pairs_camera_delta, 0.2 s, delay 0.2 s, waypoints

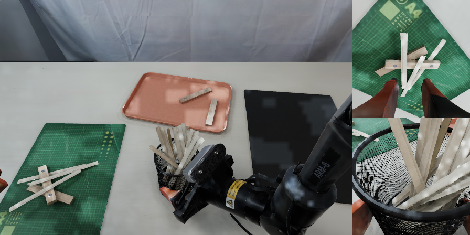R 10 121 506, -68 -9 73, 64 -55 54, 87. L -309 107 402, 11 47 88, -67 -61 41, 21. Camera 483, -1 -70 -72

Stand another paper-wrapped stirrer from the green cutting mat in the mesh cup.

R: position x=+1 y=-1 z=+0 grip=-9 | L: position x=-3 y=+22 z=+20 rotation rx=-9.7 ry=+0.2 rz=-1.5 grip=+1
